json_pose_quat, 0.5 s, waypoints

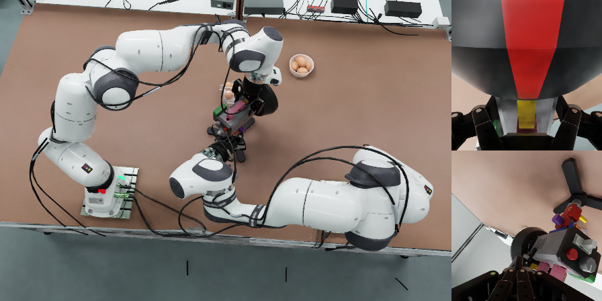R 135 -28 302, 70 -51 -50, 27 84 -47, 0. L 286 -35 235, -21 19 -96, -67 -75 0, 75. Camera -302 10 1276, 36 1 -93, 6 -100 1
{"right": {"position": [0.135, -0.028, 0.302], "rotation": [0.413, 0.019, 0.865, -0.283], "gripper": 0.000}, "left": {"position": [0.286, -0.035, 0.235], "rotation": [0.050, -0.925, 0.353, 0.133], "gripper": 0.075}}

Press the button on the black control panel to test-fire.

{"right": {"position": [0.126, 0.042, 0.272], "rotation": [0.380, -0.111, 0.846, -0.359]}, "left": {"position": [0.285, -0.033, 0.213], "rotation": [0.050, -0.930, 0.341, 0.131], "gripper": 0.035}}
